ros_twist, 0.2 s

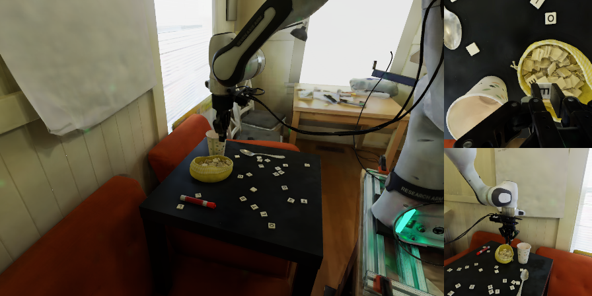R 576 -46 139, -2 -1 -100, -15 99 0, 17. Camera 206 666 520, 41 -78 -47, -88 -47 1

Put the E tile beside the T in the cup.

twist: {linear: {x: 0.071, y: -0.097, z: 0.019}, angular: {x: 0.00, y: 0.00, z: 0.00}}
gripper: {position: 0.000}
